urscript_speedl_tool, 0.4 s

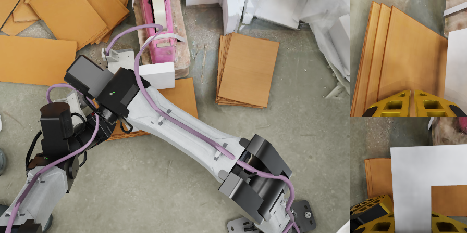R -104 820 234, -4 95 32, 99 0 12, 21. L -159 916 208, 44 69 58, 72 -66 23, 4. Camera 953, 0 97 23, 100 0 0

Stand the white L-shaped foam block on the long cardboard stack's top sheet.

speedl(in_tool([-0.011, 0.000, 0.027, 0.00, 0.00, 0.00]), a=5) # right
rq_move(227) # right
speedl(in_tool([0.000, 0.000, 0.000, 0.00, 0.00, 0.00]), a=5) # left
rq_move(247) # left
